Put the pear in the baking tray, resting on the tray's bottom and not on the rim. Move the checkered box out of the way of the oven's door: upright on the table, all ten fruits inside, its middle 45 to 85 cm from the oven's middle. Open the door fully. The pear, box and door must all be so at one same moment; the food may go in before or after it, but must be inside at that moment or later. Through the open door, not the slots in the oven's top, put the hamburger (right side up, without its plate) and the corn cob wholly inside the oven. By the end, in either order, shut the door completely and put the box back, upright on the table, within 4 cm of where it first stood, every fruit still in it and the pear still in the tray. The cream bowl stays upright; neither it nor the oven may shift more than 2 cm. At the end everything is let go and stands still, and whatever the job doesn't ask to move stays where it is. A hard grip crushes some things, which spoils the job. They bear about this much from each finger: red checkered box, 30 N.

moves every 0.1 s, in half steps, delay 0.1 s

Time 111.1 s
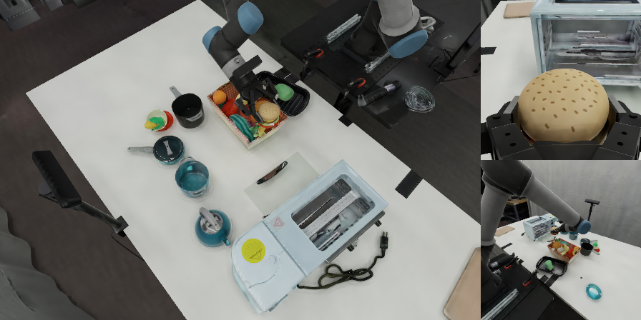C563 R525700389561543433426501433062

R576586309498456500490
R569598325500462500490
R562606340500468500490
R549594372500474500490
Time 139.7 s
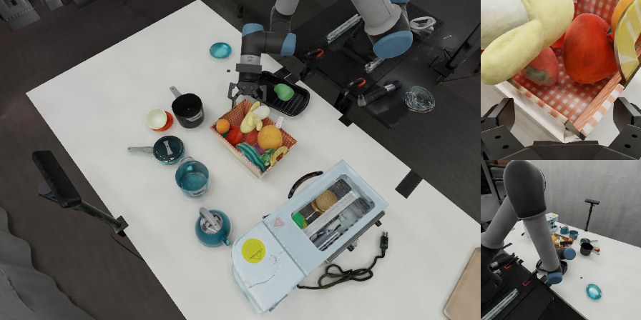C563 R505738417493558419400500508079

R488502363500468498500
R486500364500466500500
R487500378500468500500
R486500390500470500500
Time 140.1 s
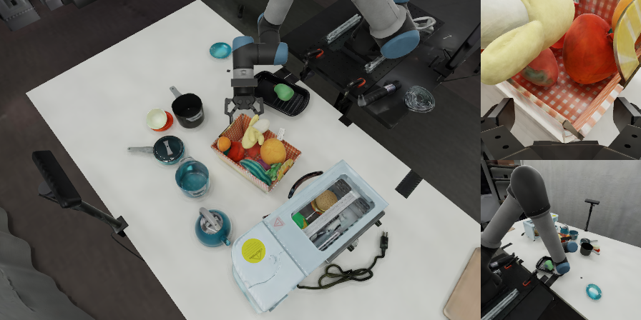C563 R504738402504558418400500495079

R491502422500478500500
R494502448500486498500
R498502472500492498500
R500502484
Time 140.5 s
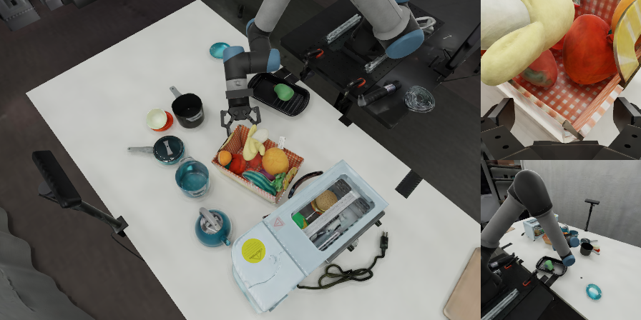C563 R502737393511558419401500487079

R502502491
R503502493
R501502496
hold
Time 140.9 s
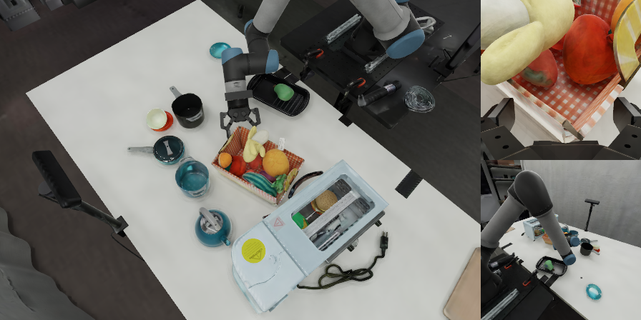C563 R502738392512558419401500485079

hold
R499498515
R496496530
R492480555500500500505
R489464576500500502505
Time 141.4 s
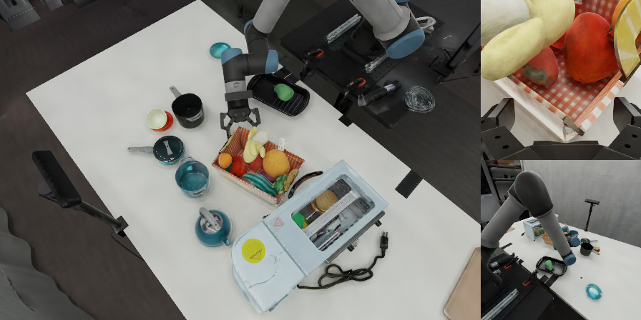C563 R502738393513557419401501485079

R486430583500500502505
R488402583500500502505
R489378576
R491364570
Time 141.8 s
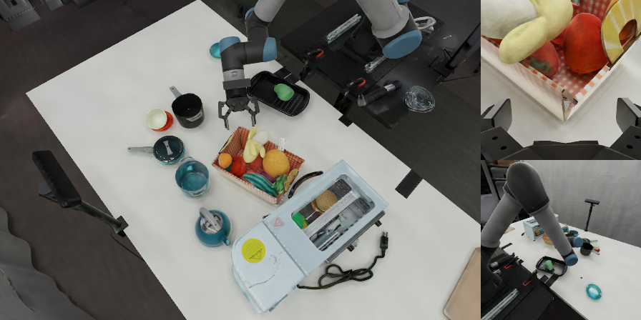C563 R501731402513557419401501485084

R492378557
R494396546
R497428531
R499454521
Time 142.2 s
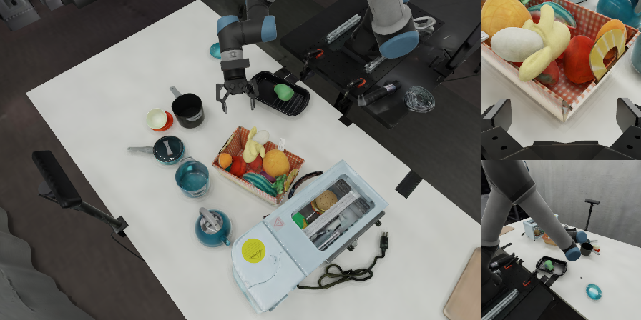C563 R500717408513557419401501485084

R499472513
R498484509
R497488507
R497492507
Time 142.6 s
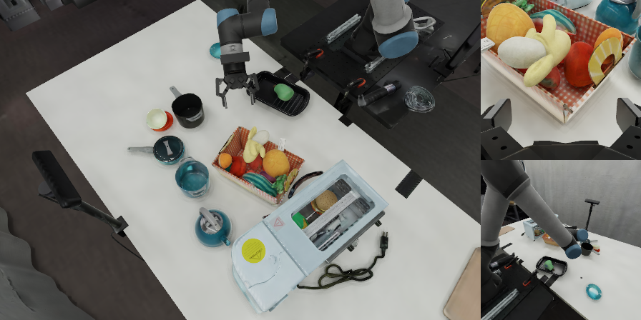C563 R500713410513557419401500485084

R499496504
hold
hold
hold
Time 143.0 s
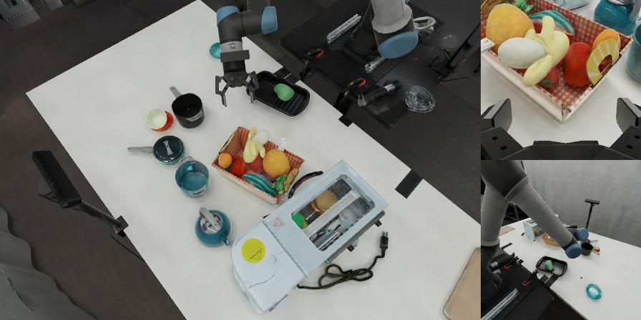C563 R500712411512558419401500485084

hold
hold
hold
hold
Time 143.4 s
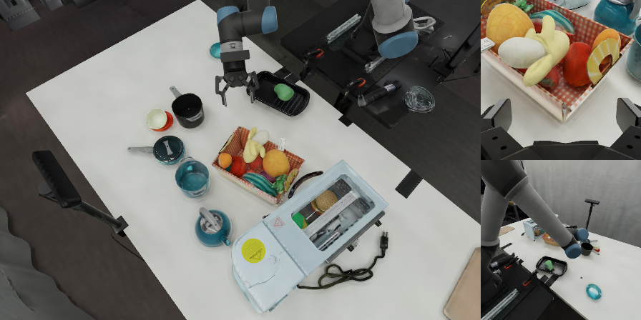C563 R500712411512558419401500485084

hold
hold
hold
hold
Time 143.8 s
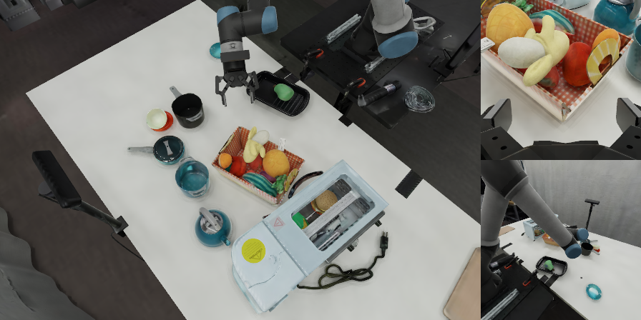C563 R500712411512558419401500485084

hold
hold
hold
hold
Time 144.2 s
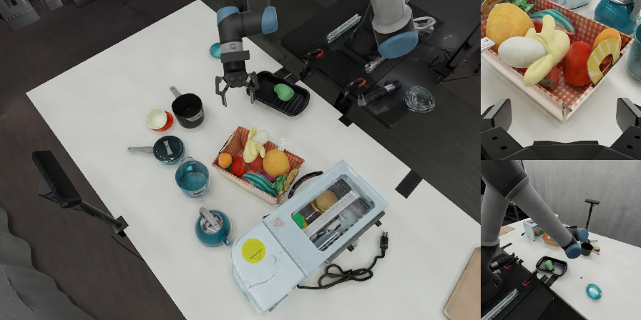C563 R500713410512558419401500485084

done
